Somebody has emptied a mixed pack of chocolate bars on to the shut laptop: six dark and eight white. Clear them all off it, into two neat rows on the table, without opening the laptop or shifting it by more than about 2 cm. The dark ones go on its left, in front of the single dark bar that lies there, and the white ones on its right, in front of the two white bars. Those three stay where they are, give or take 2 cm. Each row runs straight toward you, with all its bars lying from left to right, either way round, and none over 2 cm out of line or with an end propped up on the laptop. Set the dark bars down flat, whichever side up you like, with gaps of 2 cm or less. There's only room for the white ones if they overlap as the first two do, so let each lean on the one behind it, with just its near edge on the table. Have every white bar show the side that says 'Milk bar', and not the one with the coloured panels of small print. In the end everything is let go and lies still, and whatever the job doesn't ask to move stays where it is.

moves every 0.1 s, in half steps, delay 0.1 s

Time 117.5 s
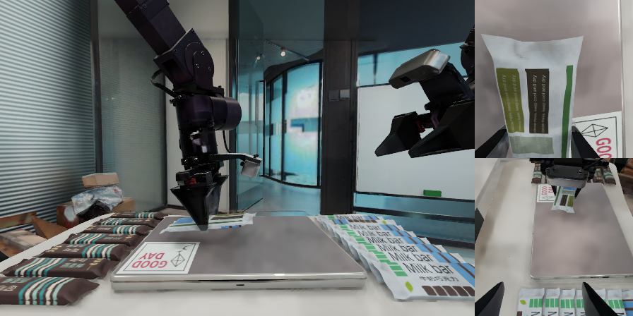C503 R551507329411545500501501600062 L491533339525597497485501401050

R376500541502504551500 L527430507492494418490
R376498543504504551500 L532428506494496417490
R393502547503504543500 L530424506496496415490
R431488538504502529500 L524444505499498443490
R438484541505502525500 L523442507499498443490
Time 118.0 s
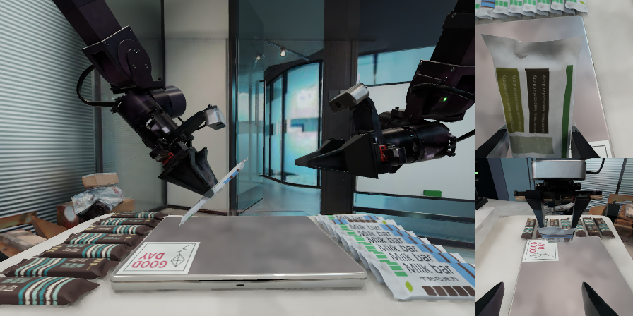C503 R524510336401514502503503600062 L494521339574567495492501400050

R447484524503502523500 L517456506499498460490
R454480516504502517500 L515442506497496447490
R461478519506504515500 L517430506497494431490
R478488517505506509500 L522414505494496419490
R491488509505506505500 L521404511496496417490
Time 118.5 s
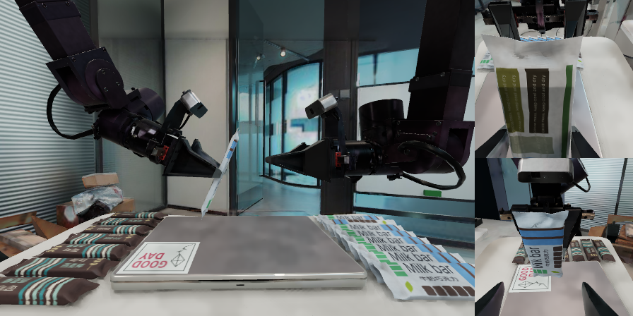C503 R514510339400501501501505600062 L498512339596529498498498400050

R501488508506506501500 L515418508498498437490
R501492508506506501500 L510430503501500458490
R501492508506506501500 L505454505503500478490
R501492508506506501500 L502476502501500490490
R501494504 L502486502
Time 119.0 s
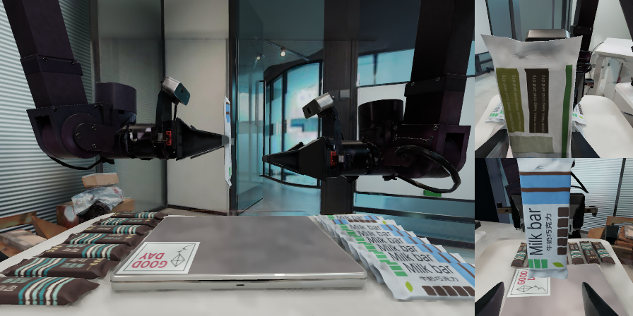C503 R514509340400501502502504600062 L500502340600498499499497400050

R500494502 L502490502
R500496502 L502492502
L502492502
L502494502
L500494502
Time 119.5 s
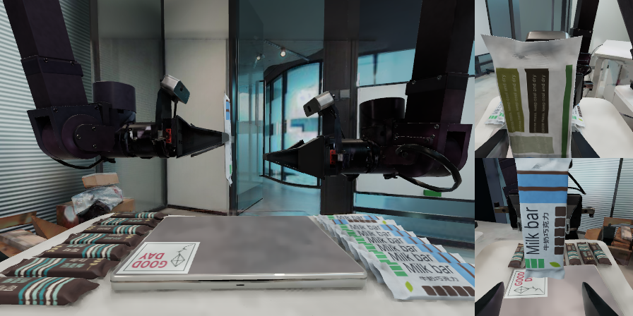C503 R514508340400501503503503600062 L500501340600498499499497400050

L500496502
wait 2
R474498501500498500500
R452494500500496498500
R446494499
R470500500
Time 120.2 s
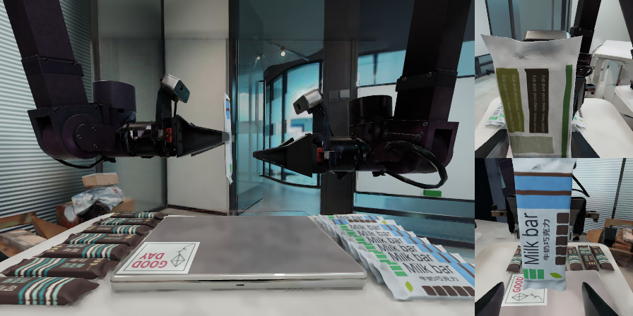C503 R507507340400501501501501600062 L500501340600497499499497400050

R477504503
R475502503498500498500
R472504501
R478506499
R482504502
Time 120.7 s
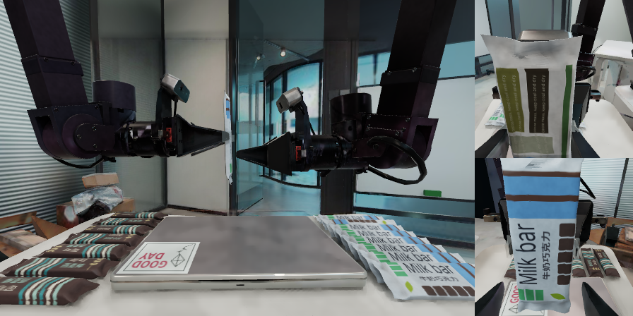C503 R501507340400502502502501600062 L500501340600497499499497400050

R484504502
R484506500498498498500
R484508500
R486508500
R492506501
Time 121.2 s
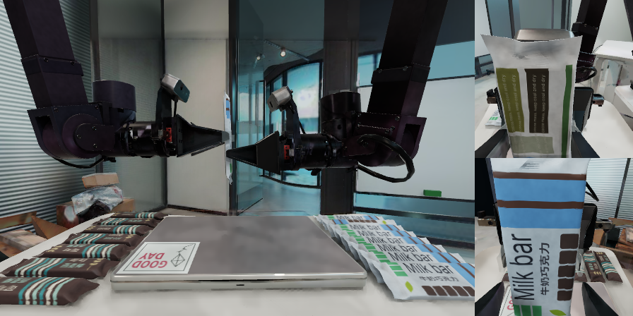C503 R498507340400503501501501600062 L500501340600497499499497400050

R498506500
R498506500
R498506500
R498506500
R500504500
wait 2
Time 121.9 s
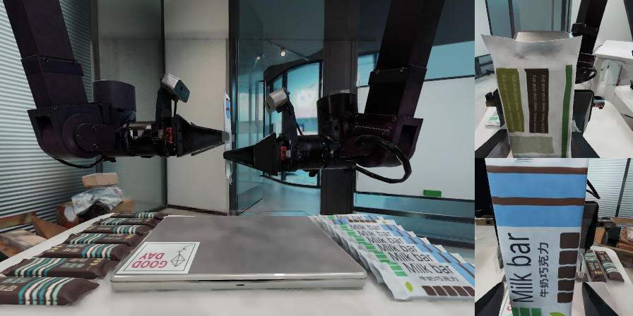C503 R498508340400503501501502600062 L500501340600497499499497400050

hold
R500500500500500500460
R500500500500500500460
R500500500500500500460
R500500500500500500460
R500500500500500500460
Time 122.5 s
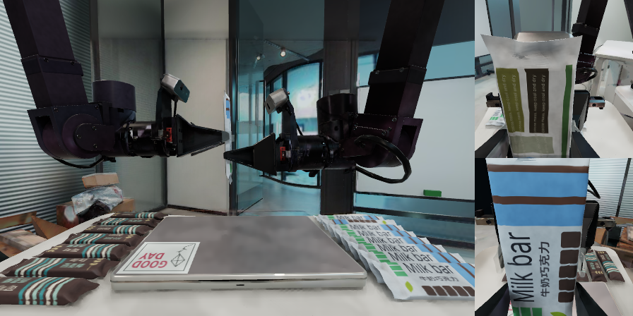C503 R497508340400503501501502600049 L500501341600497499499497400050

hold
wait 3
L500500500500500500514
L500500500500500500513
L500500500500500500511
hold
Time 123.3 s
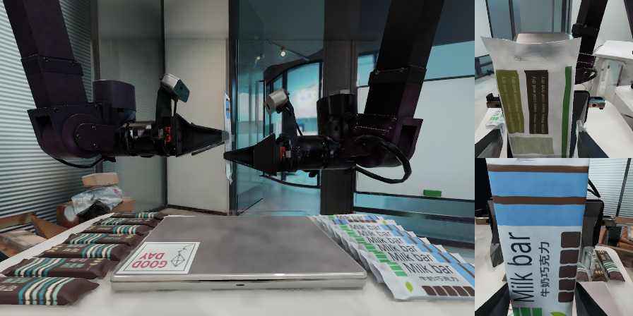C503 R497508340400503501501502600049 L500500341600497499499498400061

hold
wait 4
R518500500 L484502500
R536498500 L466502502
R579510482503504476490 L421504500500502514500
R609518463510506453490 L393506499503502527500
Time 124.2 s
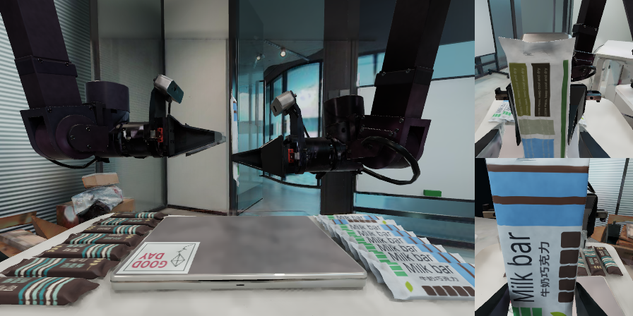C503 R505508340400508503503502600049 L493500342600500500500497400061

R577522467506502465490 L420512492500504520500
R579544451502502454490 L435532490495504524500
R549530464502500466490 L444518483499508522500
R576530455506504452490 L404510480500506536500
R595536447510506437490 L378516477500506548500
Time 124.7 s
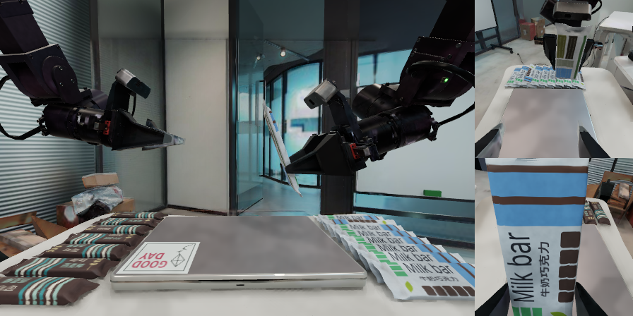C503 R523514333409541509507494600050 L473502344597523501501499400061

R617542438509510425490 L360522476497506556500
R615548434506510422490 L364520477498508552500
R613548435506510422490 L369516482498508546500
R617548438506512422490 L407512484496506530500
R621548438506512422490 L441508485494504517500
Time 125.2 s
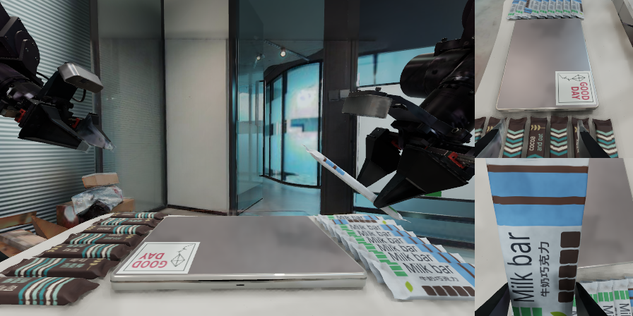C503 R550523319452585522508479597050 L440506343580560501500502400061

R622558441505512426490 L479502487493504505500
R620566442507512428490 L495500489494502499500
R586556460504508448490 L503498492495502495500
R553538482504504468490 L505498493495502495500
R522518499506502487490 L505498493495500495500
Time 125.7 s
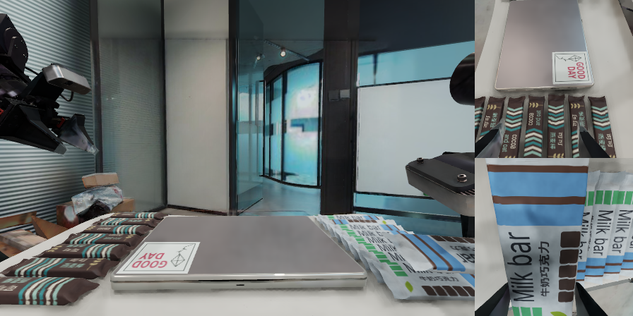C503 R573536308500596529502471596050 L438506342578563498498501400061

R508506499 L505496493
L505498495
L504498497
hold
hold
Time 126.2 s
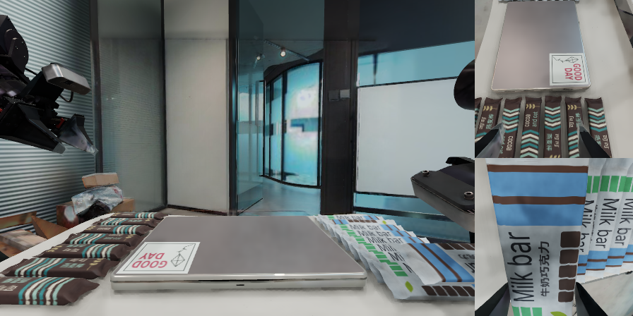C503 R574536308501595530502470595050 L438506341579562497498499400061

R500502496
hold
hold
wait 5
R499516506
R501530512498500502490
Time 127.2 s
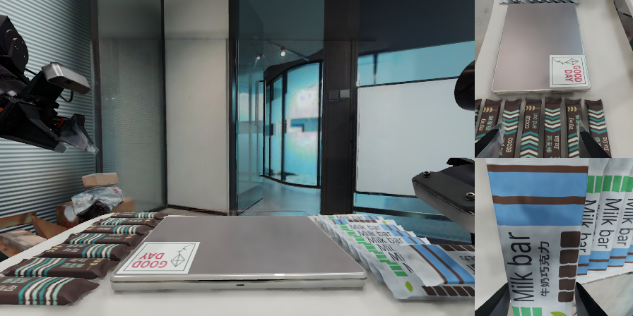C503 R574538308501596528502472596050 L438506341579561497498499400061

R500530518
R498516518
R499512512
R499516508
R497516506
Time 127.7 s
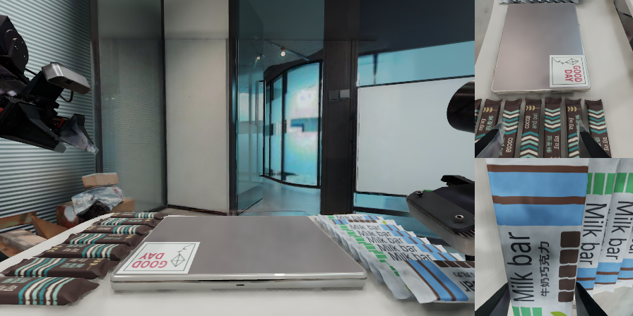C503 R574543310501596528502472596050 L438506341579561497498499400061

R497514508
R497514508
R497514508
R497512506
R497506506
